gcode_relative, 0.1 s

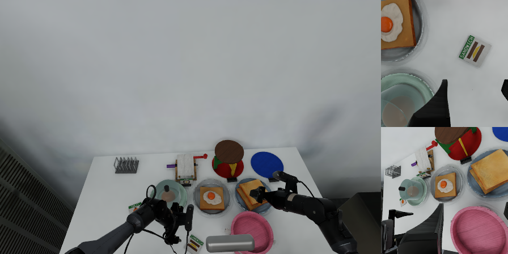R 231 -207 243, 54 37 -76, -9 -87 -49, 89. L 183 107 109, 2 -31 -95, -98 18 -8, 79. Camera -101 59 959, 70 -2 -71, -5 -100 -2

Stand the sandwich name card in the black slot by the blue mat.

T1 G91 G1 X-2.4 Y12.1 Z-4.5 A1.5 B2.9 C0.7 S88.0
T2 G91 G1 X3.2 Y6.2 Z3.0 A-0.1 B-0.1 C3.7 S79.9
